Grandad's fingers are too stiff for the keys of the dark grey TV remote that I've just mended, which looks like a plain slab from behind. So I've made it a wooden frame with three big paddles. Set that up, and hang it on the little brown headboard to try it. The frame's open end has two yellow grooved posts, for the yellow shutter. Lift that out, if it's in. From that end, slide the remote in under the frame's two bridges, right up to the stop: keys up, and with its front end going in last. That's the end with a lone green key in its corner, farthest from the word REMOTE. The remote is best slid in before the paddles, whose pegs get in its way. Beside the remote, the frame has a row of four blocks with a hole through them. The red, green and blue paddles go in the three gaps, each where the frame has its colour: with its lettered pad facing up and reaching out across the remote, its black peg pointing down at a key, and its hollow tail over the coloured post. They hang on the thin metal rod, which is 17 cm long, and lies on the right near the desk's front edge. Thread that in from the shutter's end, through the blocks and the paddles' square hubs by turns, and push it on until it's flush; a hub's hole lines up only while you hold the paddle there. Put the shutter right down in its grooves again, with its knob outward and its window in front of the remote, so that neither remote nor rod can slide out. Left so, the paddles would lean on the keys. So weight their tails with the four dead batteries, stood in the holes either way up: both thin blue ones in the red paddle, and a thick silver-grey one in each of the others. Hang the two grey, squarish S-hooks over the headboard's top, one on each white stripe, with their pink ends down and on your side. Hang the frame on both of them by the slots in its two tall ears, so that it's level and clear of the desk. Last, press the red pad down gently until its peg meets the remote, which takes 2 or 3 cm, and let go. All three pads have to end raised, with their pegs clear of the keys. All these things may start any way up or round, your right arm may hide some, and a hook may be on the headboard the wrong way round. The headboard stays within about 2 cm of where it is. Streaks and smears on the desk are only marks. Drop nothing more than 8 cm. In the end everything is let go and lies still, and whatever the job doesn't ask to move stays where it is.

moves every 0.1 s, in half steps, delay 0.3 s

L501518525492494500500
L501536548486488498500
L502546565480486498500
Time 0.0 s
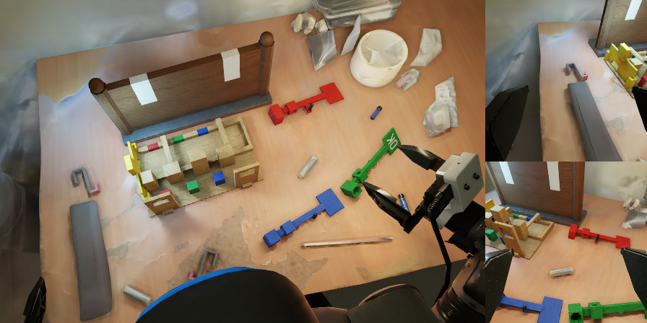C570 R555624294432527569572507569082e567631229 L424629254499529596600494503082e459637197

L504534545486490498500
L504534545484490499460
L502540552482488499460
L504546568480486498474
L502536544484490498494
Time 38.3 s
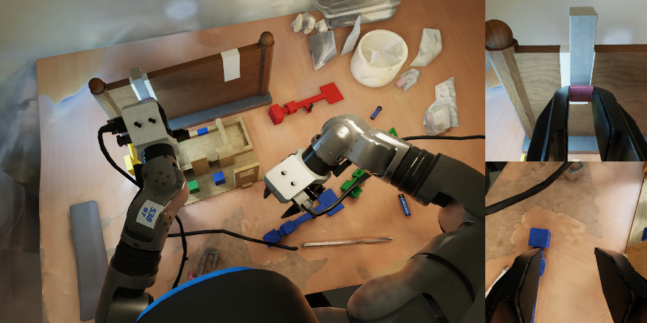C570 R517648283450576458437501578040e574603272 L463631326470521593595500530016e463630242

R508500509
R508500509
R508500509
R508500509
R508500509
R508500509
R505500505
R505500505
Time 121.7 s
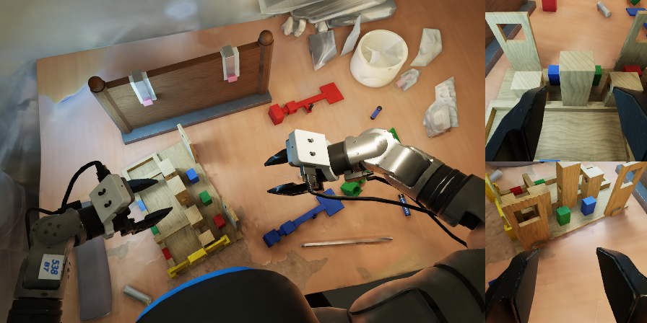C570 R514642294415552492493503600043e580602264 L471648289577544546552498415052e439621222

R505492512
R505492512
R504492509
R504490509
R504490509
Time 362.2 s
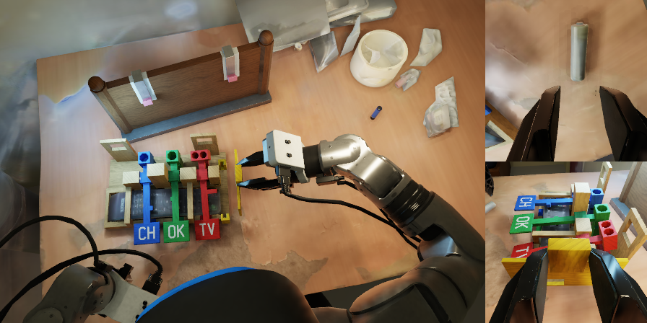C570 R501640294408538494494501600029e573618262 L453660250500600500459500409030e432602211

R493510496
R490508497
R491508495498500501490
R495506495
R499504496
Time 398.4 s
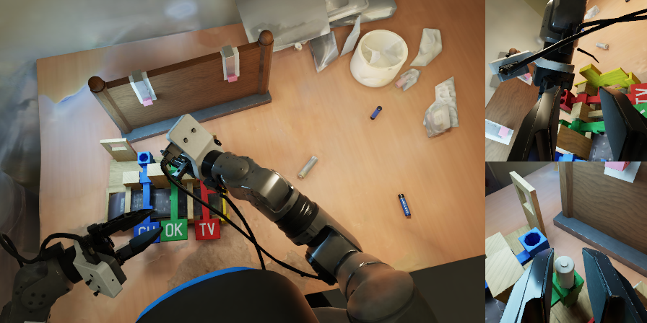C570 R469648311422543546554507584021e539633264 L472633275584515552528571435030e437618210

R512486493
R525474486
R542460477502492492500
R554454472502484484500
R559458467505474476508
R556464464504468472508
R555466466504466472505
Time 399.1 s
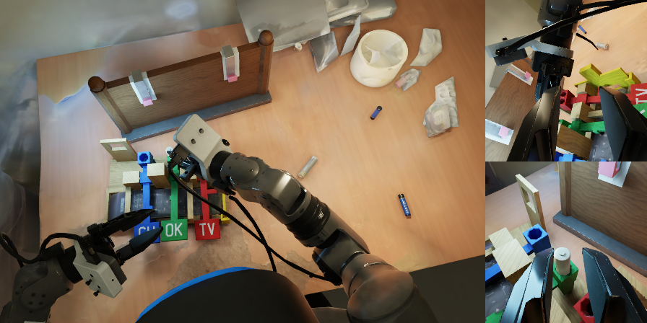C570 R474643309423545545552504585021e542632264 L472633275584515552528571435030e437618210

R555468466502466471500
R559470469502468470500
R558472471502468470500
R559476475502468470500
R558480477502468471500
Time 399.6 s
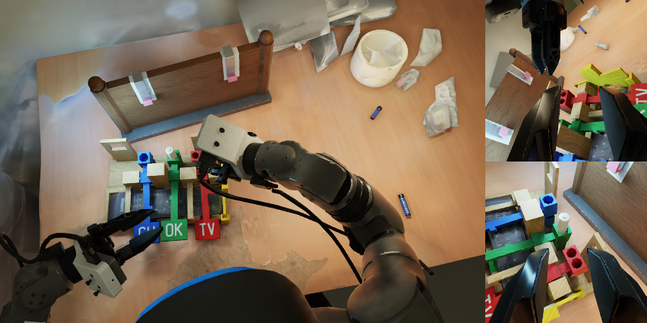C570 R488634302426561528527489596029e554622273 L472633275584515552528571435030e437618210

R557488483502468471500
R554492486501468473500e559416498
R554498494503468474500e551420490
R552504498503468474500
R550512508505468474500
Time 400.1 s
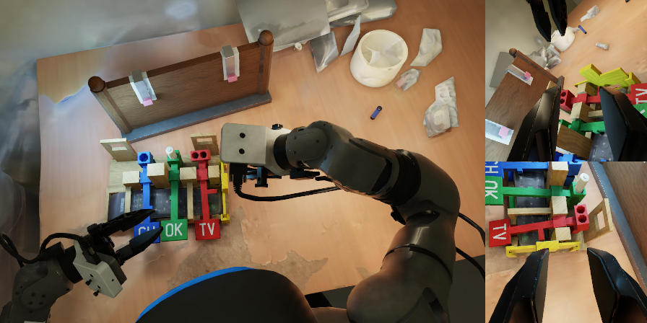C570 R501631297437577514501482598029e564608278 L472633275584515552528571435030e437618210

R555518520508468473500
R556528529508468473500
R559536533510470472500
R559546540510470472500
R563550543511472470500
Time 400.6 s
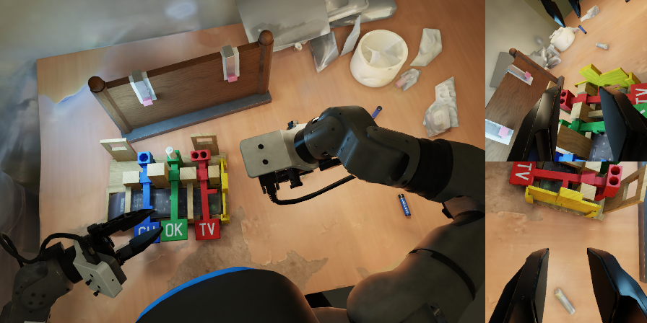C570 R513635295454589500470484594029e572595275 L472633275584515552528571435030e437618210

R544534535508482479500
R544536535508482479500
R549540541510478478500
R543532539509484482500
R543530537510484480500
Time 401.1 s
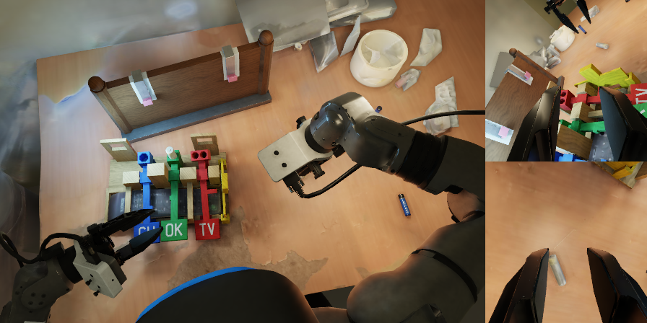C570 R524645300473596495445489583029e573595275 L472633275584515552528571435030e437618210

R542530535509484482500
R543532537510484480500
R531518530506492487500
R526512526505494489500
R526512524507494490500
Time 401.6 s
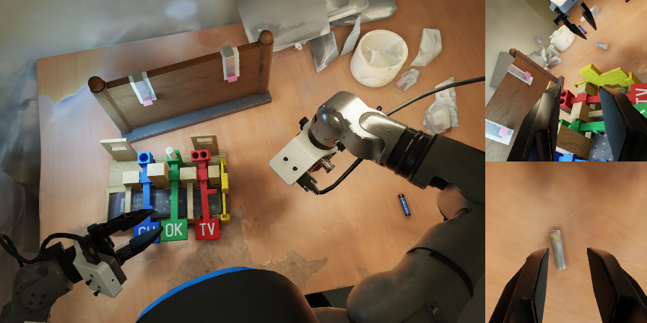C570 R532654305486599496432494573029e571598276 L472633275584515552528571435030e437618210

R526512524507494490500
R523508523507496491500
R520504524506498493500
R517502521505498495500
R515502521505500495500
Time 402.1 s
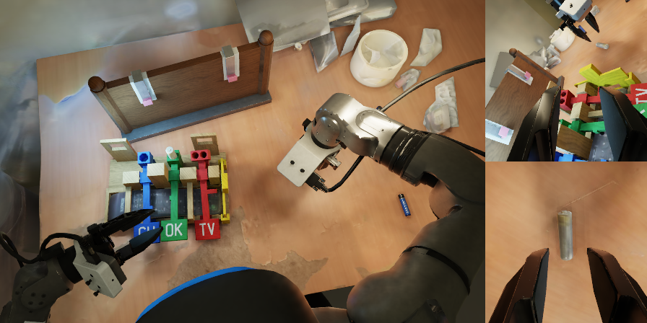C570 R536659307496600496425499566029e570600277 L472633275584515552528571435030e437618210

R515500519505500497500
R515500521505500497500
R515500521505500497500
R512498518505502497500
R510494515505504497500
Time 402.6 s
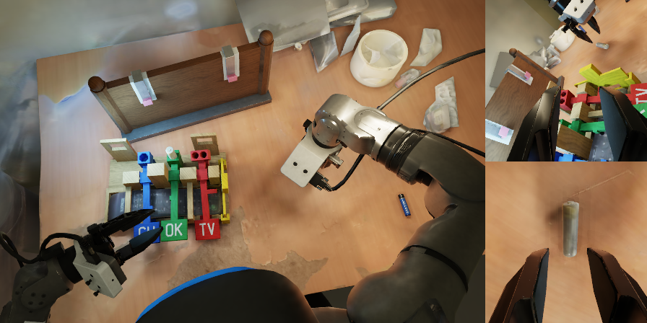C570 R539661309499600497422501563029e569601278 L472633275584515552528571435030e437618210

R506492514504504499500
R506492514504506499500
R504492514504506501500
R506492516504506501500
R504492514504504501500e499488502
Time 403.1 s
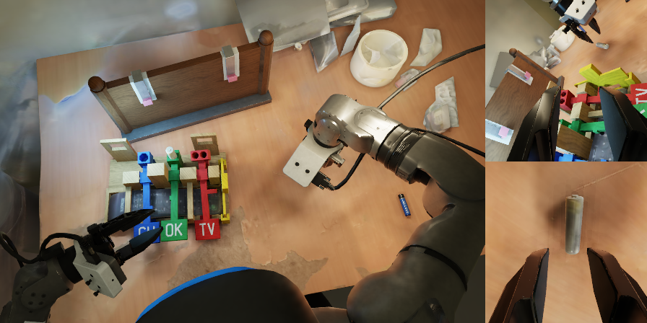C570 R539662309501600497421502562029e568601278 L472633275584515552528571435030e437618210

R506490514504506499500e499488502
R509492513504506499500
R507494510504506501500
R507492512504506501500
R507492512504506501500
R507492512502506501500
R507492512502506501500
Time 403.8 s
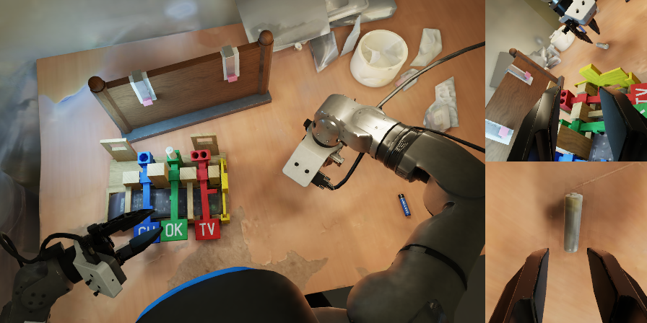C570 R539662310502600498421502561029e568600278 L472633275584515552528571435030e437618210

R507492512504506501500
R507492512504506501500
R507492512504506501500
R507492512504506501500
R507492512504508501500
R509492513502508501500
R509492513502506501500
R509492513502506501500
R507492512504506501500
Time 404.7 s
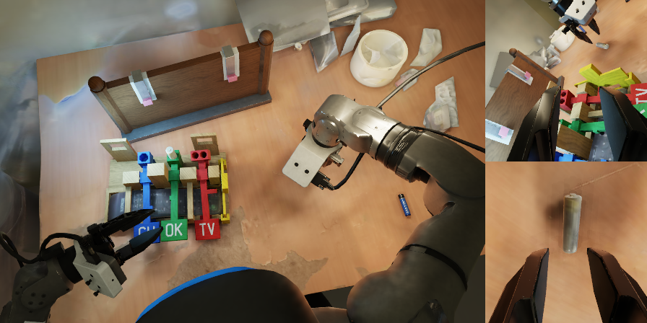C570 R539662310501600499420502561029e568600278 L472633275584515552528571435030e437618210

R505492512504506501500
R505492512504506501500
R507492512502506501500
R509492513502506501500
R509492513504506501500
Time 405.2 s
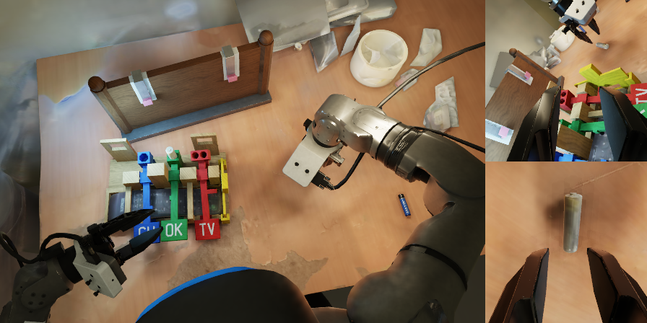C570 R539662310501600498421502561029e568600278 L472633275584515552528571435030e437618210

R505492512504506501500
R505492512504506501500
R507492512504506501500
R507492512502506501500
R507492512502506501500
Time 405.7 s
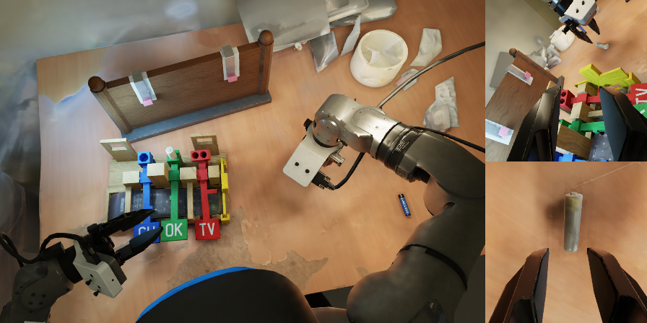C570 R539662310501600498421502561029e568600278 L472633275584515552528571435030e437618210

R509492513504508501500
R507492512504506501500
R507492512504506501500
R507492512504506501500
R507492512504506501500
R507504519504508501500
R510516524504508499500
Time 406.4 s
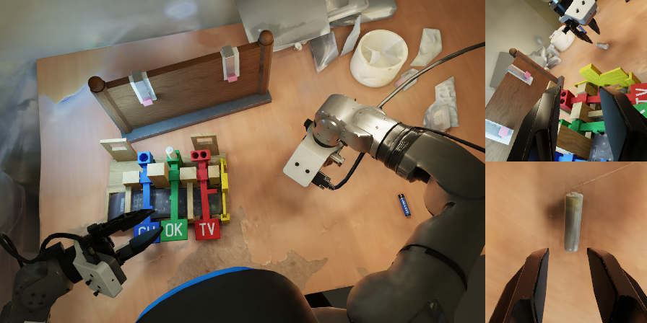C570 R539662310501600498421502561029e568601278 L472633275584515552528571435030e437618210

R513520527507510498500
R512510522507508498500
R512506518504506499500
R511508513502506499500
R511510513504506499500
R511504513504506499500
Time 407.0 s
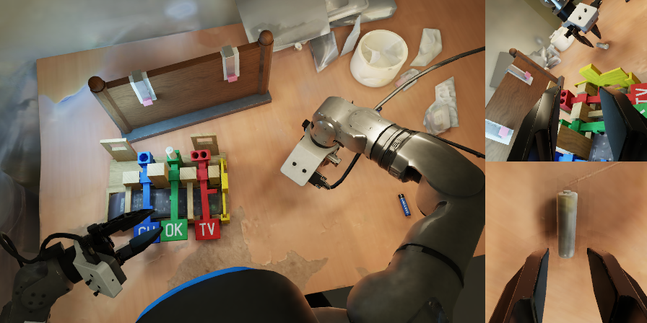C570 R539666311501600499422501562029e566603279 L472633275584515552528571435030e437618210

R511504513504506499500
R511504513502506499500
R511506512502506499500
R511506512
R509502513504504501500
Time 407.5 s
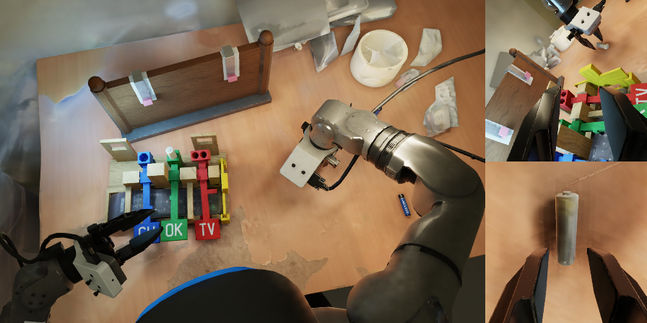C570 R539668311501600499422501562029e566604279 L472633275584515552528571435030e437618210

R509500511
R509498511
R509498511502506499500
R511498512502506499500
R510498509502506499500
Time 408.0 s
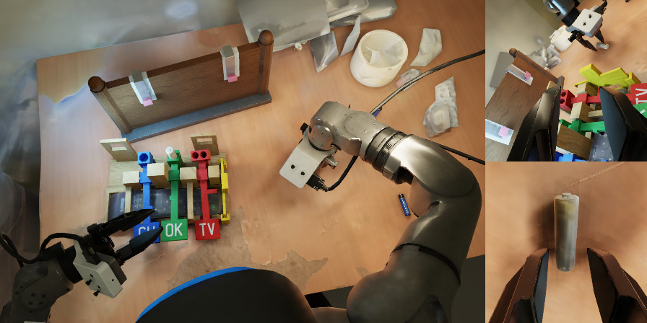C570 R539670311501600499421501562029e565605279 L472633275584515552528571435030e437618210

R510498509502506499500
R510498509502506499500
R510498509502506499500
R510498509502506499500
R510498509502506499500
R510498509502506499500
R510498509502506499500
R510498509
R510498509
R510498509502504501471
R508498509502504501471
R509498507502504499485
R509498507502504499487
R509498507502504499487
R511498505501504498487
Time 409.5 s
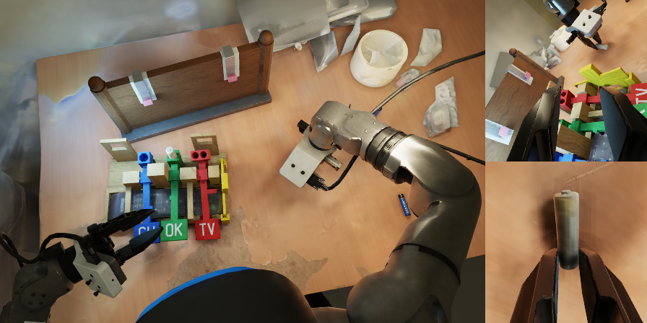C570 R539670312500600500422500562014e565605279 L472633275584515552528571435030e437618210

R511498505
R509498507
R509498507
R509498507
R509498507
R509498507
R509498507
R509498507
R507498504
R507498504
R507498504
R507498504
R507498504
R507476504 L507500498509504492500
R507454506 L512500495517510484500
R476440506500500515490 L517502492522510481500
R444438507498496529490 L515502492522506481500
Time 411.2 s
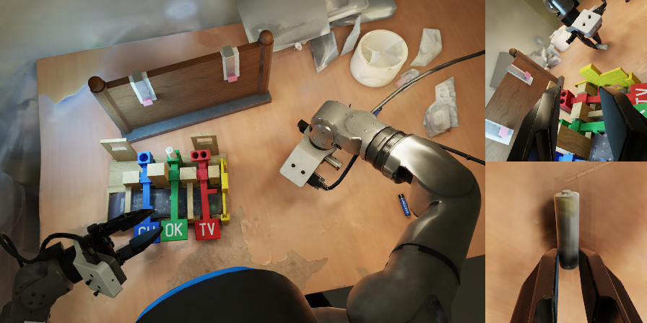C570 R539669312501600500422501562014e565604279 L473633275584514552529571436030e437619210

R444450507498496529490 L512502493516504486500
R440452508497496532490 L513506491516500488500
R431452509496494536490 L515506490518498487500
R437458509497496532490 L515506492516496488500
R437456509496496534490 L507504496510498494500
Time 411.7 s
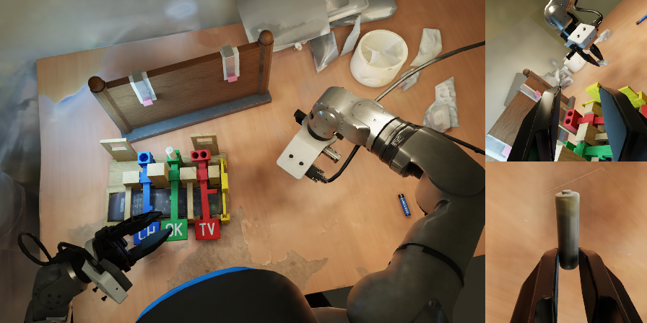C570 R532660312489599498421493561014e566601280 L476633274587493549537575446030e442626214

R431452507497494539490 L503504497
R438456507499496533490 L502502499
R435456500498494537490 L504502499
R428452496496494543490 L504502499
R442458498498496535490 L504502499
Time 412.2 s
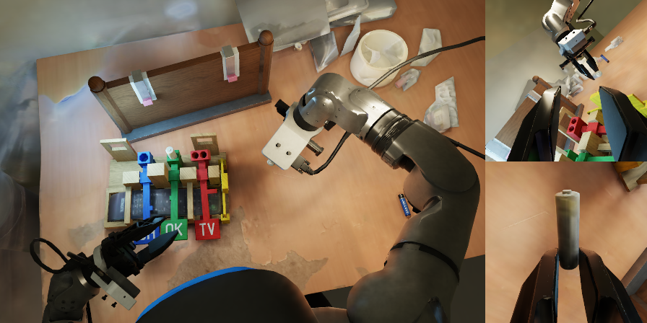C570 R520654312469595493421479558014e563602281 L478633274585484550543577452030e445630214

R444458490498496537490 L504500499
R437456482497494541490 L504500499
R427456465494490550490 L504500499e509508498
R429456459495490553490 L504500499e509510496
R436460448495490553490
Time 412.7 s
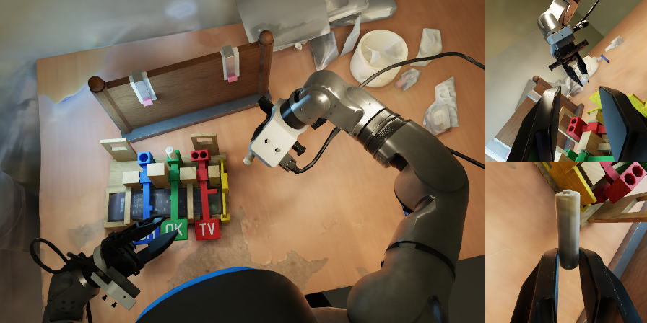C570 R508648310448585487426463555014e562604281 L478633274585484551543577452030e446630214

R437460443496490551490
R457466461498494537490
R462468464498494535490 L504500499
R467472463499494533490
R466474459499494533490
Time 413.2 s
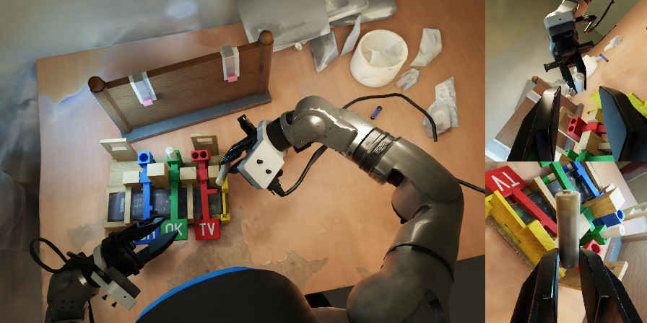C570 R494643297424561478438442553014e563610279 L478633274585485550542577452030e447631214

R477476477502496523490
R480478482501498519490
R482480482501498519490
R483482481499498518490
R485482485499498516490
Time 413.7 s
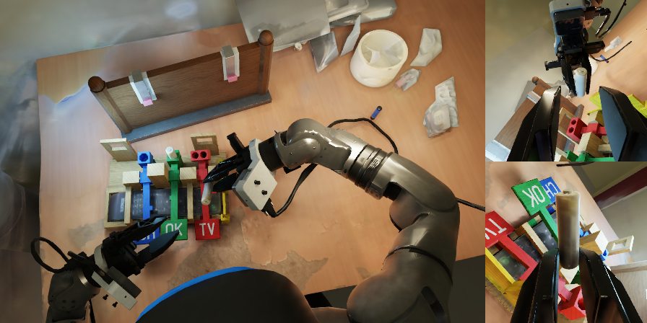C570 R488641290416547474447433552014e563613276 L478633274585484550542577452030e447631214

R486484490500498515490
R490484491501498513490 Le509508496
R491486493501498511490 Le509510496
R493488496501500511490 L496496501
R491486493501500511490 L494496500
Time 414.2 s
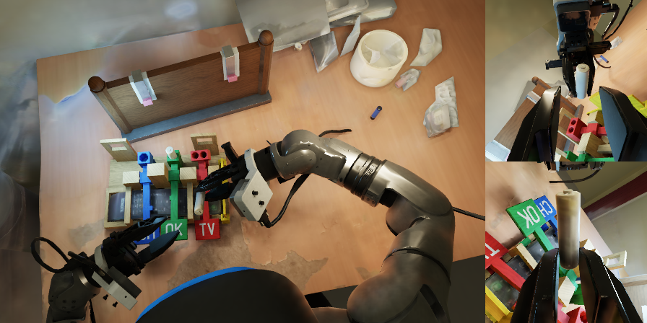C570 R485640286412538471452429552014e563616275 L478634273586485549542577451030e447631214

R493488496499500510490 L498498501
R494486498500500508490 L498498501
R496486501500500506490
R499490504
R499490504
